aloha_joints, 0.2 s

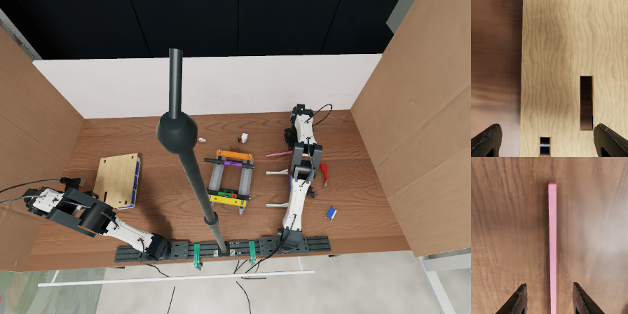R joints -12 137 123 -74 -1 71, 465 -348 73, 4 0 -100, -99 -12 -4, 32. L joints 68 111 81 -51 29 61, 223 581 92, 50 -6 -87, 5 -99 10, 66. Camera -149 -35 1010, 51 -3 -86, -5 -100 0
[1.186, 1.940, 1.412, -0.890, 0.505, 1.066, 0.69, -0.212, 2.395, 2.151, -1.286, -0.014, 1.238, 0.34]

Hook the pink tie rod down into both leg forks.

[1.187, 1.940, 1.412, -0.889, 0.503, 1.066, 0.70, -0.192, 2.423, 2.071, -1.217, -0.012, 1.240, 0.34]
